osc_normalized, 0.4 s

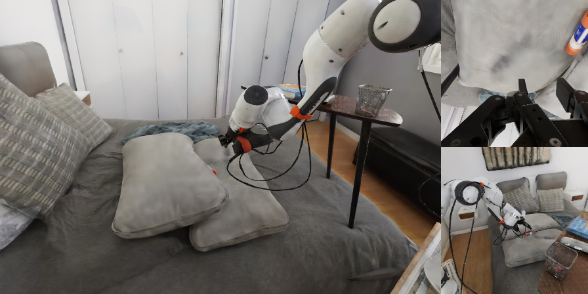R 761 49 -184, 59 -26 -76, 22 96 -16, 38. Camera 81 647 245, 70 -56 -44, -60 -80 6

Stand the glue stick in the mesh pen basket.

[-0.028, 0.135, -0.128, 0.232, -0.053, 0.001, 0.12]
